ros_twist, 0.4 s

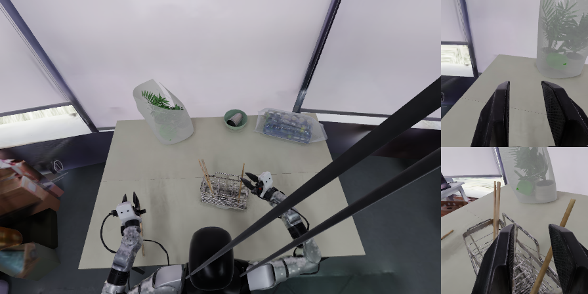R 359 -132 225, 71 70 -10, 68 -72 -16, 28. L 289 309 246, 96 25 -9, 25 -97 2, 27. Camera -89 -15 1108, 56 -2 -83, -4 -100 0

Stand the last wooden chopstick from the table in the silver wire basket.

right_twist: {linear: {x: -0.112, y: -0.134, z: 0.032}, angular: {x: -0.05, y: 0.00, z: -0.08}}
right_gripper: {position: 0.028}
left_twist: {linear: {x: -0.028, y: 0.025, z: -0.170}, angular: {x: -0.22, y: 0.96, z: 0.07}}
left_gripper: {position: 0.029}
